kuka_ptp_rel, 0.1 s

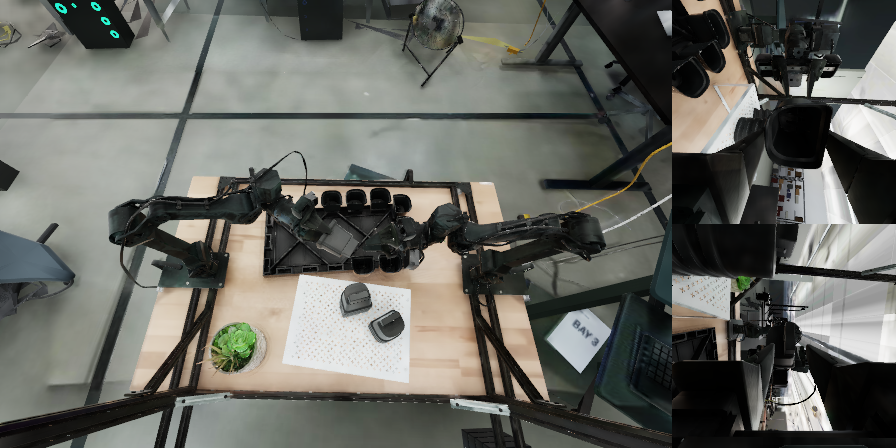R joints -8 73 36 41 -22 -91, -5 -57 303, -25 97 7, -2 -8 100, 36. L joints 24 81 47 27 52 -85, 18 50 298, -51 -86 -6, -2 -6 100, 61. Camera -257 21 941, 43 1 -90, 2 -100 0

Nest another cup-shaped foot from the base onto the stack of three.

R: PTP_REL {A1 -0.24, A2 0.09, A3 -0.07, A4 0.24, A5 -0.24, A6 0.10}
L: PTP_REL {A1 0.04, A2 0.00, A3 -0.06, A4 0.32, A5 0.02, A6 -0.06}
L: GRIP(45.9)
